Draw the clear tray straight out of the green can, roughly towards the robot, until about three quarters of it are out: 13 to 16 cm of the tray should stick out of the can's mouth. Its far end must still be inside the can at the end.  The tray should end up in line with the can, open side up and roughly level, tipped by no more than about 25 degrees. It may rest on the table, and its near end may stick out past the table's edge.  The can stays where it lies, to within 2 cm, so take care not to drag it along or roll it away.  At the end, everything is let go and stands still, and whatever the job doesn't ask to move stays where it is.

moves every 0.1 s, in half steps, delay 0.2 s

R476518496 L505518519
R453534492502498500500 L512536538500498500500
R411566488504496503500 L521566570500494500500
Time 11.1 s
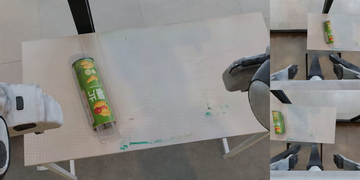C570 R566652309501600500598499521078e591567197 L445652283501600499598499520078e468567171

R377596482506494503500 L533594596498492500500
R358618477506494503500 L542612616496490499500
R352626474504496503500 L545622627496490497500
R352628476504496503500 L546624633494490497500
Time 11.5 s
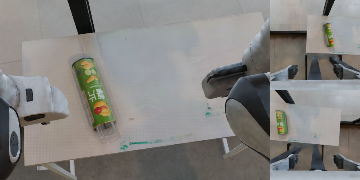C570 R555659308501600503597499525078e590565200 L447659290499600502598500521078e467564181

R354626479501496504500 L543626634494488497500
R353626481501496504500 L543624634496488497500
R351628482501496504500 L541624634496488497500
R347628484501498504500 L539624634498488498500
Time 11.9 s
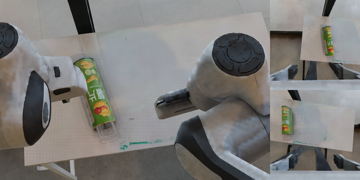C570 R534674304500600508596498529078e585562214 L453675307499600501597501525078e463561207

R342628487501496504500 L537624634498490500500
R340630487499496506500 L537626634498490502500
R340632489499496508500 L537626634498490502500
R355622493497498508500 L535616623500490502500
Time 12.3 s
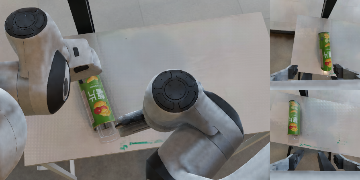C570 R516688300499599512595497532078e575561231 L457689321501600500596499529078e460565230

R367614493495500507500 L529606610500492502500
R397594498495500505500 L520584588500494502500
R419574501 L513564571502494502500
R447554504 L506544552
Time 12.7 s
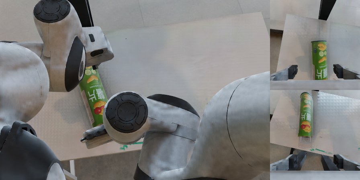C570 R494704297496599513593499536078e562568254 L464706339501600499594499533078e459577251

R465538507 L503528535
R479526507 L500518522
R487518506 L500510514
R491514503 L498508510
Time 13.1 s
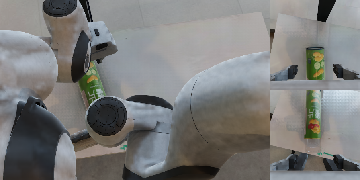C570 R486711297496599512593500536078e555574261 L465712345502600499594499535078e459583259

R494514501 L499508506
R496514501 L497508504
R496514501 L499508504
R496512501 L499506504
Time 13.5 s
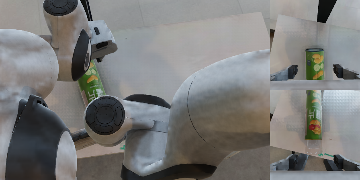C570 R485711297496599512593500536078e554574262 L465712346501600500594499535078e459584260

R496510501 L500504502
R496506501
hold
hold
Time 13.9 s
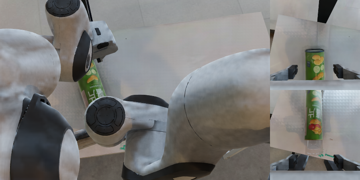C570 R485712297495599512594500535078e553575263 L465713347500600500593500536078e460584260

hold
R502496498
R502496498
R502496498
R502496498
R502496498
R502496498
R496500501 L500500498
R491502507 L498502498
R488512512 L498514502
R487524516 L499526504
R489540520 L499540506
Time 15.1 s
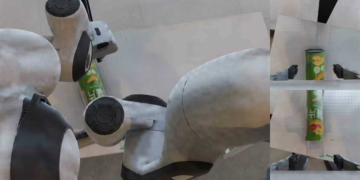C570 R484713298495599512594501535078e553576264 L465713347500600500593500536078e460585261

R489554520 L499552508
R487560518 L499556508
R487562516 L499556508
R488554512 L499550508
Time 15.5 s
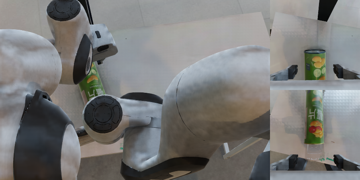C570 R484715299495599513593500536078e551577265 L465716347500600500593500536078e460586262

R489548508 L501544506
R491538507 L501534504
R491532507 L502528502
R491526505 L500522500
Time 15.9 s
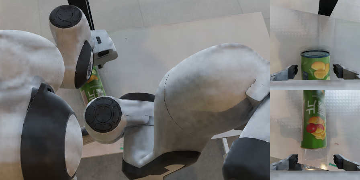C570 R483723301495599512593500536078e547582269 L465724347500600500593500536078e459590266

R493522505 L498518498
R493516505 L498512498
R493514505 L500508500
R495510505 L500506500
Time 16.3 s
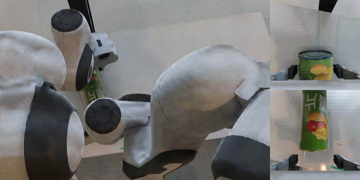C570 R483725301495599512593500536078e545584270 L465727346500600500594500535078e460592267

R495510505 L500506500
R495510505 L500506500
R495510505 L500506500
R495508503 L500504500
R496506501
R498504502
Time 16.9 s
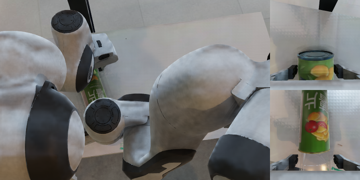C570 R482726301495599512594500535078e544585270 L465727346500600500593500535078e460592267

hold
hold
hold
hold
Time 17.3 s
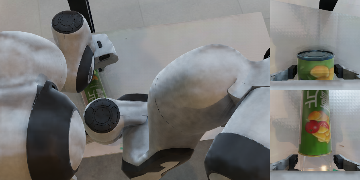C570 R482727301495599512594500535078e543586271 L465728346500600500593500536078e460593267

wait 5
R500498498502500500495 L500500500500500500495
R500498498502500500495 L500500500500500500495
R502498498502500500495 L500500500500500500495
R502498498500500500495 L500500500500500500495
R502498500500500500495 L500500500500500500495
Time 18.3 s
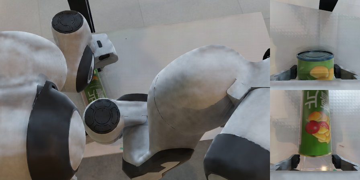C570 R482727302495599513594500535070e543586270 L465728346500600500593500536071e460593267

R502496500500500500495 L500500500500500500495
R502496500500500500495 L500500500500500500495
R502496500500500500495 L500500500500500500495
R502496500500500500495 L500500500500500500508
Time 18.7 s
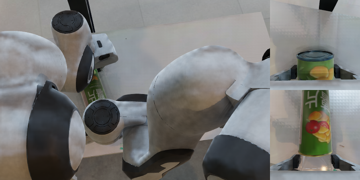C570 R482727301495599513593500535061e543586270 L465728346500600500593500536069e460593267

R502496500500500500495
R502496500500500500495
R505492495500500500508
R508486489
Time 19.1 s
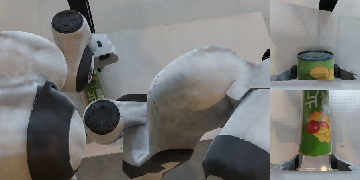C570 R482727301495599513593500535056e543586270 L465728346500600500593500536069e460593267

R515484470
R520484453
R527488433
R531492420
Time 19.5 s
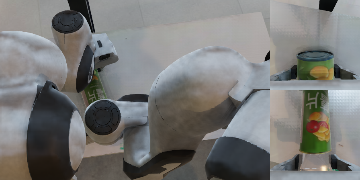C570 R482726300494599513593501536056e543585269 L465728346500600500593500536069e460593267

R533496418
R533500420
R529502432
R525504443
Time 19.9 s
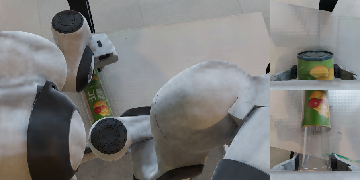C570 R486726290495599512593501536056e543582264 L465728346500600500593500536069e460593267

R521504459
R515506470
R511504483
R507502491
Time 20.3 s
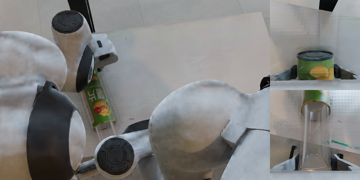C570 R489727282495599512593501536056e541581259 L465728346500600500593500536069e460593268

R505500497
hold
hold
hold
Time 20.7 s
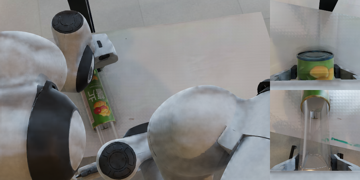C570 R490727280495599513593501535056e540581258 L465728346500600500593500536069e460593268

hold
R502500498500500500521 L500500500500500500514
R500500498500500500521 L500500500500500500509
R500500500500500500514 L500500500500500500507
hold
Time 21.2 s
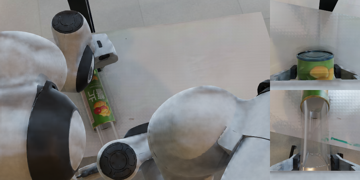C570 R490727280495599513593500536071e540581258 L465728346500600500593500536074e460593268

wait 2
R500494500 L501494494
R500486500 L502486490
R500470498 L500470486
R502456498 L501452484
R505434497 L500426486
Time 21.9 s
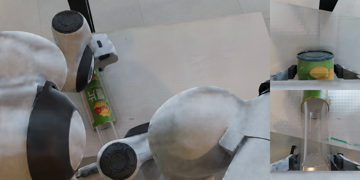C570 R490726280494599513593501535078e541580257 L465728346500600500593500536078e460592267

R508416499 L501404484
R512410500501498494500 L501398482
R514410500501498494500 L503398480
R516428499501496494500 L503418478
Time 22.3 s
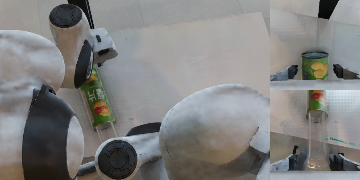C570 R488718280492599512594503534078e547575256 L464720348499600502593500536078e460589264

R517446497501496494500 L506438477
R517470497499496494500 L504462474494500497500
R515486496499496494500 L504480474494500497500
R512498498497498493500 L504488474494500497500
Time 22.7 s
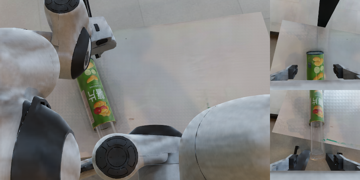C570 R488708280492599514594503534078e556569251 L464710349498600502594501535078e460583259

R510502500497498493500 L506492477495500495500
R508502501497498493500 L505490479495500495500
R506502501499496494500 L505490479
R504500501499498496500 L503488482
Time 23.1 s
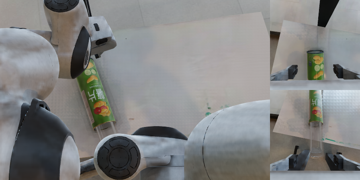C570 R490706279493599514594502534078e558568249 L464709348498600501594501535078e460582258

L500490488
L499492492
L499496496
hold
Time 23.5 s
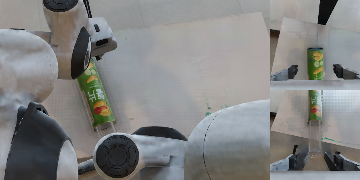C570 R491707279495599513594501535078e558568249 L465707346500600500593500536078e460581257

hold
L501504504
L501504504
L499504504
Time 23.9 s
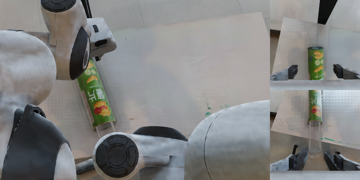C570 R491706279495599513594500535078e558568249 L465707345500600499594500535078e460580256

L499504504
L499504504
L499504504
L499504504
L499504504
L499504504
L499502504
L499502504
L499502506
L499502506
L499500504
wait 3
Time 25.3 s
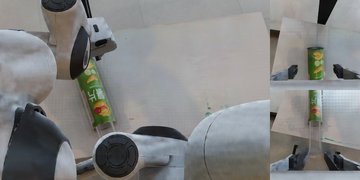C570 R490706279495599513594501535078e558568249 L465707345500600499594500535078e460581256

done
